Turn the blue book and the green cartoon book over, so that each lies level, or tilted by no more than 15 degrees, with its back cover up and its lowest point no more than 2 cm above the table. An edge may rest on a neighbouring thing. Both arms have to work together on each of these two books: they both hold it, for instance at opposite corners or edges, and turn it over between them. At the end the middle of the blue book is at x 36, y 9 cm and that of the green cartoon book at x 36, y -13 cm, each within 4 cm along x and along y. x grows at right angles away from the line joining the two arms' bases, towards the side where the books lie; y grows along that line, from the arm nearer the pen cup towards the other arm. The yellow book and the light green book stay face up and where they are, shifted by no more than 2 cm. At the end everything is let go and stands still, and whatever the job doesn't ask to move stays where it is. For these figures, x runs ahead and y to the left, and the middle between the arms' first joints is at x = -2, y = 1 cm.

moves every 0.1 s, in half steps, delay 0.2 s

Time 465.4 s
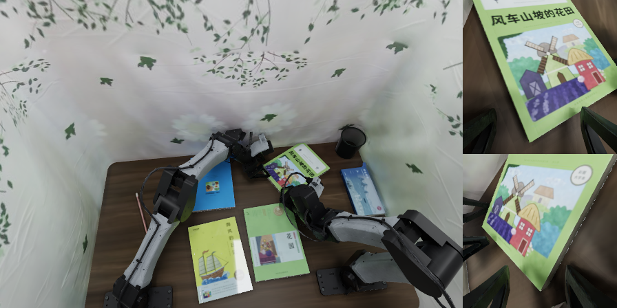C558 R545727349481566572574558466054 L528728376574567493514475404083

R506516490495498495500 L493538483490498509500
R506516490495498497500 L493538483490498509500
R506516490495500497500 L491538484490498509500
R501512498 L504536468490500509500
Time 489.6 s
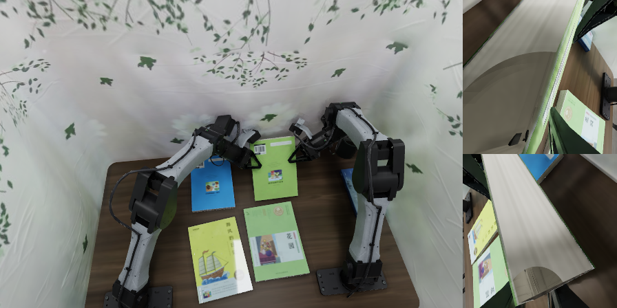C558 R548707372424562480532563571023 L520708368578562492544436437024

R495546512464538491500 L507548525471460506500
R487554506474536495514 L510556522482464509514
R481560493482528495507 L515566508488472509508
R478554481495520491523 L518570499501480512524
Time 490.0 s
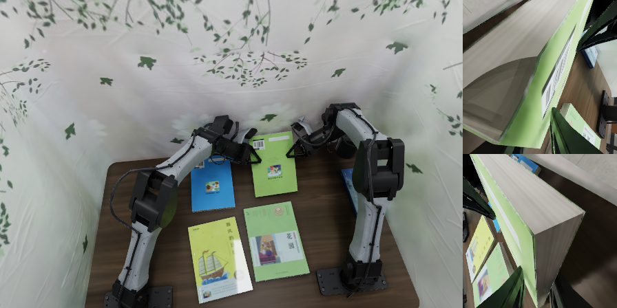C558 R547710379422562489544565562029 L520709374578562500553433449028

R482546480511514487517 L514580496512484515518
R489548476516514483519 L514580492518486520519
R502548477520516482510 L502578493523484523510
R513546480515520477511 L491568498520480526512
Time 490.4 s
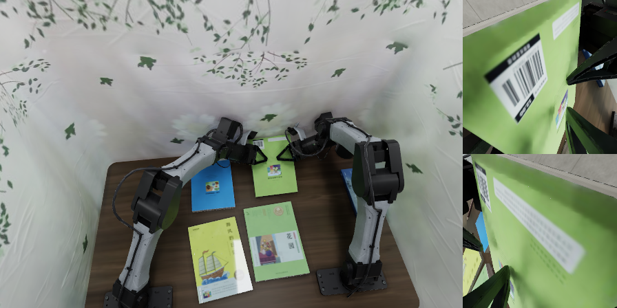C558 R541718381420560501549564559056 L524715378578562512559435452056

R515542479510520475507 L485562498514478529507
R525536485500526463507 L477546498503472534507
R537530490494532454500 L468534503494468539500
R543526497492534448506 L459528503489462542506
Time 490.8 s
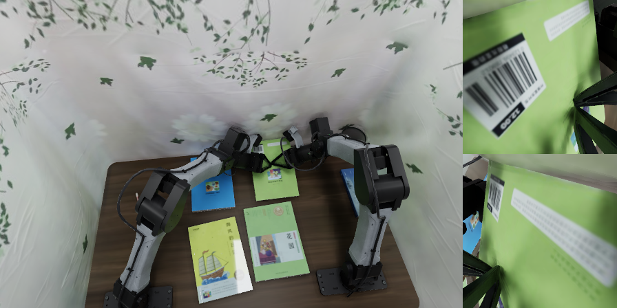C558 R539723380422562513556557560071 L526723377571566523567444451071

R551518503493536450500 L456520514493460541505
R562514506494532456500 L453516517496466532500
R569506508498528463500 L450512520499470525500
R565488509505518472500 L448504514501478518500
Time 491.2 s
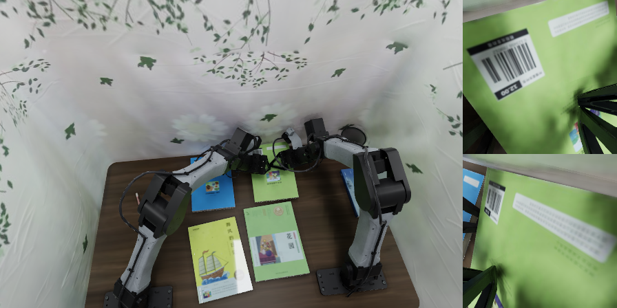C558 R540726379436574517572551547077 L523725376556579525581453466078

R562474508508512477500 L453488511504486514500
R557450503510506485500 L459460501506492507500
R552428500512502492500 L459442493504496501500
R544442502512500492500 L459462495503496503500
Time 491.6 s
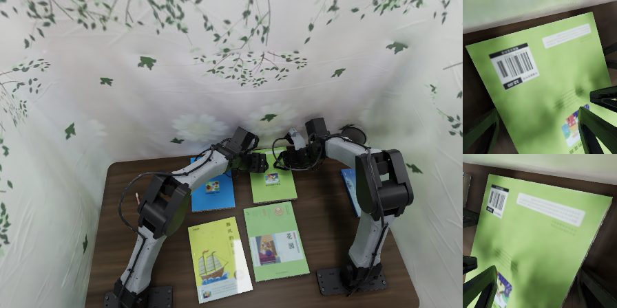C558 R544725378442580517578549539078 L521723376551581528585456472078

R537468506514498490500 L459498495498494509500
R534496501509498487500 L460532497495494512500
R535506499506498484500 L460546497494494514500
R535506499506500484500 L460544497494494514500
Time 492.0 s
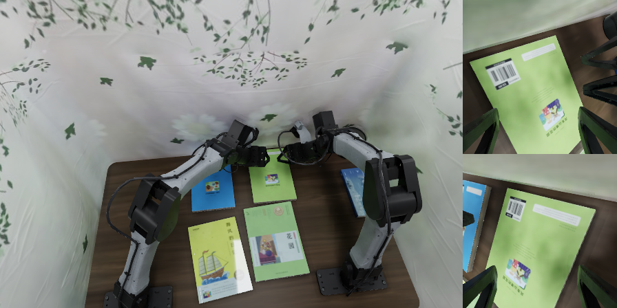C558 R546716379439577520577550539078 L521711376555577531583453469078

R536506503508500483500 L460544497494494514500
R532506502508500485500 L465534501497494511500
R525506499506500486500 L476520504500496508500
R515508496503502489500 L486510504502498506500
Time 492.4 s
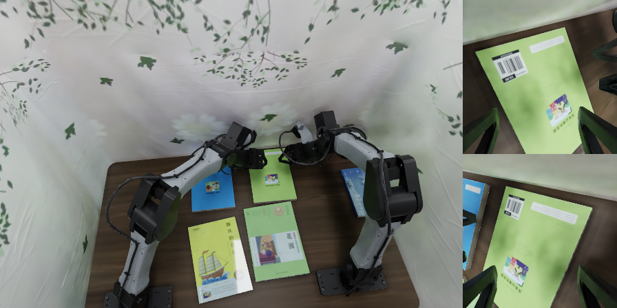C558 R547716379440578520577549540078 L518715375553580529584454472078

R511512493498502494500 L497502503
R506514492
R502510493
R501508496
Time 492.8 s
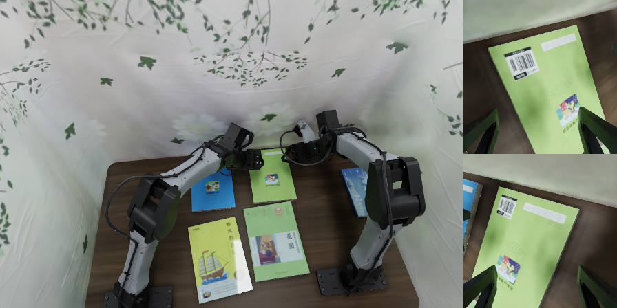C558 R550716379444580523580544542078 L516717375550581530586456473078

R499506496
R499504498
hold
hold
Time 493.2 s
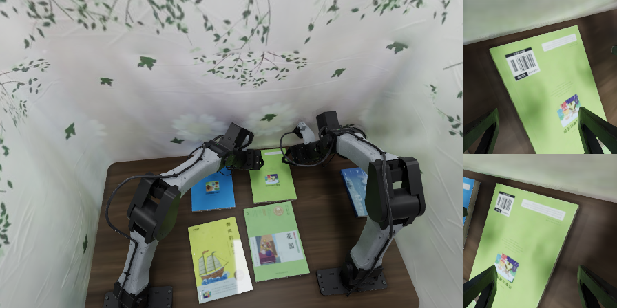C558 R550716378445580522580544541078 L516717376550581530586457473078

R506468492498500501505 L495466489500500500505
R514436484498500501505 L489434482500500500505
R524404483506500500508 L480402472503500497508
R531378493519498503506 L478376471509500493506
R538378486519496503508 L473376462511500493508
